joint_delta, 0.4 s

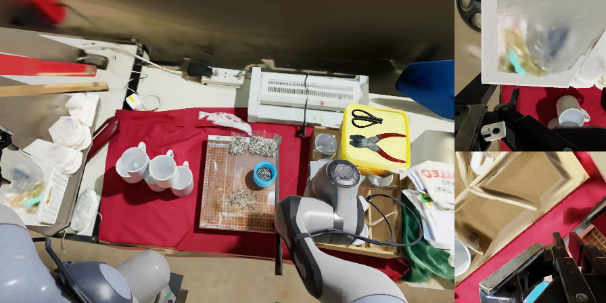R joints 9 -25 4 -160 4 134 -47, 340 -169 169, -3 1 -100, -84 55 3, 15. L joints 48 -23 10 -130 4 107 132, 219 622 350, 0 0 -100, 97 25 0, 88. Camera 70 6 1212, 35 9 -93, 25 -97 0

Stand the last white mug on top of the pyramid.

R444476429476444514395500
